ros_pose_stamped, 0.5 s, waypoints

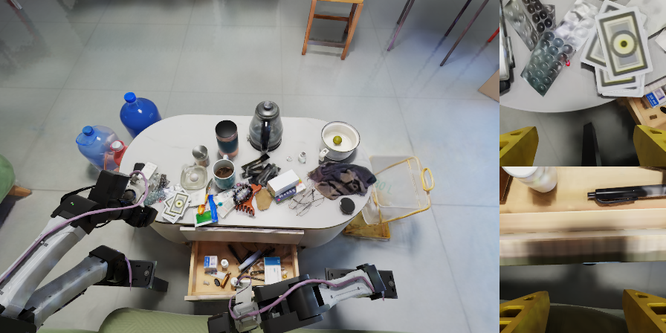R -79 -15 -178, 20 0 -98, 6 -100 1, 50. L 178 310 115, 38 -18 -91, -42 -91 0, 66. Camera -106 -44 901, 50 3 -87, 4 -100 -1
right_pose: {position: {x: -0.0793, y: -0.0149, z: -0.1775}, orientation: {x: 0.995, y: 0.032, z: 0.098, w: 0.004}}
right_gripper: {position: 0.0496}
left_pose: {position: {x: 0.1779, y: 0.3099, z: 0.1146}, orientation: {x: 0.954, y: -0.212, z: 0.207, w: 0.046}}
left_gripper: {position: 0.0660}

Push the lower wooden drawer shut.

right_pose: {position: {x: -0.0764, y: -0.0202, z: -0.1974}, orientation: {x: 0.994, y: 0.029, z: 0.104, w: 0.006}}
right_gripper: {position: 0.0498}
left_gripper: {position: 0.0658}
